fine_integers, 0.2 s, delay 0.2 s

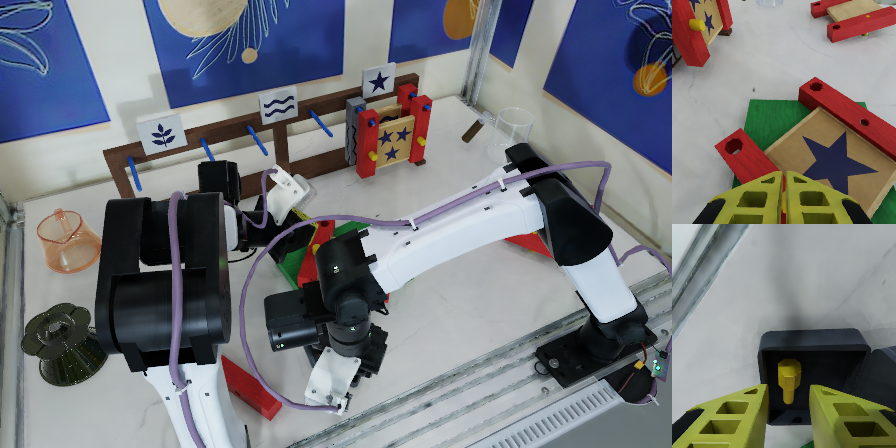R 123 82 36, 12 -12 -99, 72 69 0, 21. L 335 59 120, 15 -88 -45, -99 -16 0, 0. Camera -200 257 693, 65 -29 -70, -41 -91 0
12273,8246,3575,11757,27425,-921,2134,33529,5878,12049,16861,-14334,10486,0

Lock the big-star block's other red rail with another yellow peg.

12456,8358,1953,11798,27535,-875,2160,33528,5878,12049,16861,-14334,10486,0
